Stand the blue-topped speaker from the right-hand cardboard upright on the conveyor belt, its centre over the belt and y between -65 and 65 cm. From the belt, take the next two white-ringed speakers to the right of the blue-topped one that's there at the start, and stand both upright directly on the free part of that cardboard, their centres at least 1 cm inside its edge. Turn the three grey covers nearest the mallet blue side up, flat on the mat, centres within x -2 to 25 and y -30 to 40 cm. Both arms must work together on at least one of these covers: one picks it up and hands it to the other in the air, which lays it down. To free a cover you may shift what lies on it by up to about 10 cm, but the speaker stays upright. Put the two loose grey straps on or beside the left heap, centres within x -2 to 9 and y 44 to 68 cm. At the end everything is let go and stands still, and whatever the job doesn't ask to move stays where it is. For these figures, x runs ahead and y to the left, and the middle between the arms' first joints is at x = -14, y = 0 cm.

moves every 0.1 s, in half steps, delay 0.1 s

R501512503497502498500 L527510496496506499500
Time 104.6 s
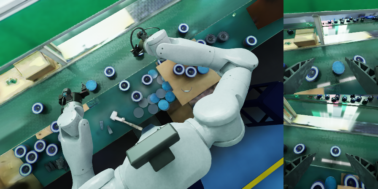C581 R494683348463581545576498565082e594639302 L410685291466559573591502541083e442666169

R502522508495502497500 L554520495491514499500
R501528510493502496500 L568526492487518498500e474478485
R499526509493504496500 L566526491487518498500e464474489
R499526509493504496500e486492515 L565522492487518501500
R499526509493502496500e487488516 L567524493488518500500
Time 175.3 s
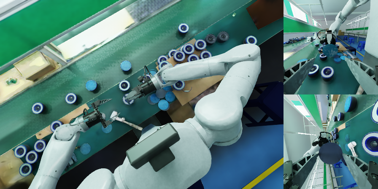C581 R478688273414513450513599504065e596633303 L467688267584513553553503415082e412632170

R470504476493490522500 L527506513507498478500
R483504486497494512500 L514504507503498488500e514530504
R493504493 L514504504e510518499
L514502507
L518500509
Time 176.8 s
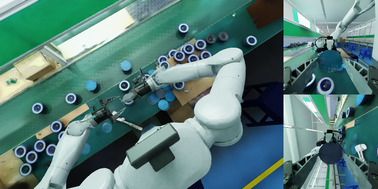C581 R473689270416501445500600501065e589641304 L475688272583501555555500417065e415641174

L503500499500500500494
L503500499500500500504
hold
R502498501500500500514
R502498501500500500514
R508500505500500500514 L482502488496502509500
R517500511500500500506 L463504476492504519500
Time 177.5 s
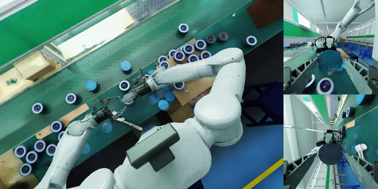C581 R474688270416500445500600501079e590640303 L475689271584503554554500416065e414639173

R526500519 L452508478487504530500
R530502524 L454514487486506536500
R535504527 L456516495488506537500
R536502529 L457520500489506536500
R535502527 L460524503487506535500
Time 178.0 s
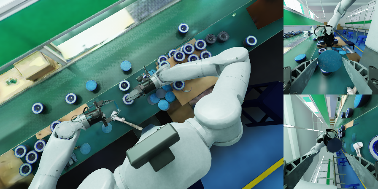C581 R481688274417500445500600500082e593638303 L465694267581534547549504413065e411631171

R531500525 L462526506486506536500
R527500520 L463526509488506537500
R523502520 L465524510489506536500
R518502516 L469526511487508535500
R515500514 L471526512487508535500
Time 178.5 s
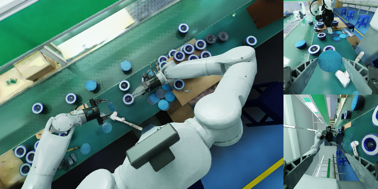C581 R487688278417500445500600500082e596635302 L457702267569562537542506410065e410629173

R514500512 L471526512487506535500
R512500510 L470526509487506535500
R511500509 L472526510487508535500
R511500509 L473528511487508535500
R507500507 L476530511485508533500
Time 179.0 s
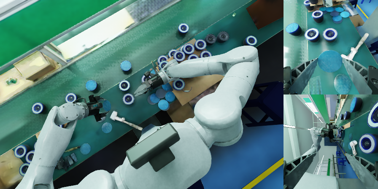C581 R490688280417500445500600500082e597634302 L447711269544587521534506406065e409633182

R504500505 L476530508485508533500
L476532511487506535500
L477534509487506535500
L484536506485508533500
L490534505486506529500
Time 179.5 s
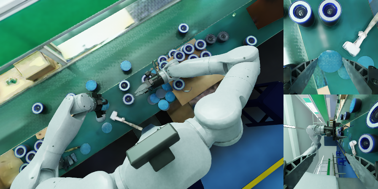C581 R490688281416500445500600501082e597634302 L442719269517598508527503404065e409636193

L497524505491504518500
L498520503495502511500
L494520501497500508500
L497518501497502505500
L496516499497500505500
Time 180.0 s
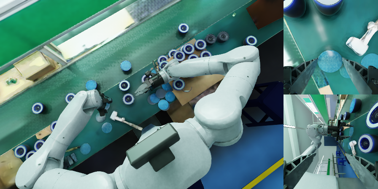C581 R491688281416500445500600501082e597633302 L441725270504600502523501403065e410639201

L497514501
L497512501499500504500
L497514501498500506500
L498512499
L497506501499500502514
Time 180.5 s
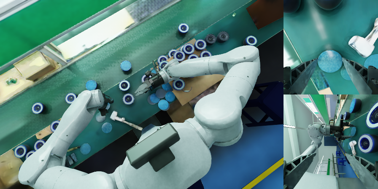C581 R491688281416500445500600501082e597633302 L441729270500600500523500403065e411640203

L496500499499500502512
L497500501500500500508
hold
hold
hold
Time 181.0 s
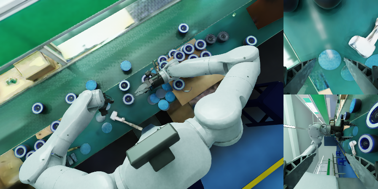C581 R491688281416500445500600501082e597633302 L441729270500600500523500403075e411640204

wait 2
L498480499500500500507
L500460500500500500507
L499438504502500501505
L499428504
L499452504
L499482504e493484503
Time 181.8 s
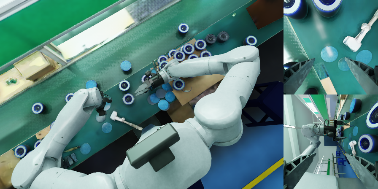C581 R491688281416500445500600501082e597633302 L440718270500600500523500403082e409635203

Le497490505
hold
hold
hold
hold
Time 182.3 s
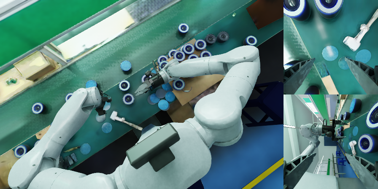C581 R491688281416500445500600501082e597633302 L440716270500600500523500403082e408634203

hold
hold
hold
hold
hold
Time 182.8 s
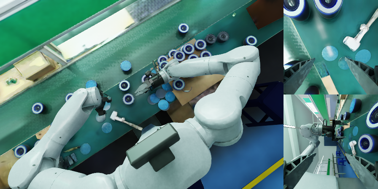C581 R491688281416500445500600501082e597633302 L440716270500600500523500403082e408634203

hold
hold
hold
hold
hold
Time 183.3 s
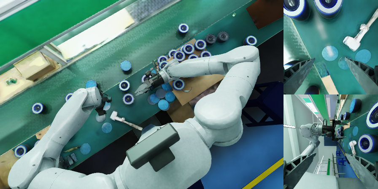C581 R491688281416500445500600501082e597633302 L440716270500600500523500403082e408634203

done
